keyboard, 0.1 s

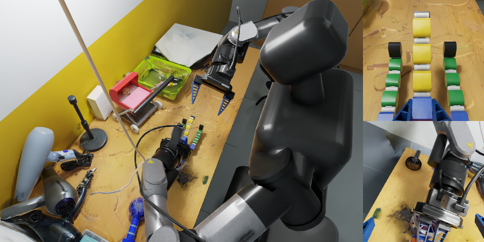R 91 598 505, -36 40 -84, -90 -38 20, 100. L 8 789 484, 37 44 82, 91 -2 -41, 18. Camera 866, 0 81 59, 100 0 0

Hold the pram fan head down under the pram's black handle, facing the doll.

L> a1 x18
